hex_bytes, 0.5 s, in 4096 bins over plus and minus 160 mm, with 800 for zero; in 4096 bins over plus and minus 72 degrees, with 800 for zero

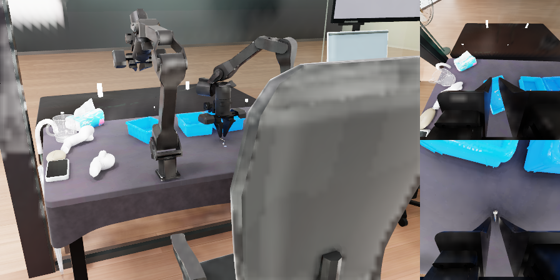R 50 493 1370, 0 100 -1, 86 0 51, 14. L -265 242 1385, -29 64 71, 93 1 37, 12. Camera 521, 0 35 94, 100 0 0

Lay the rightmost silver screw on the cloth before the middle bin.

80480B882800800800D20800800800800800800DBE
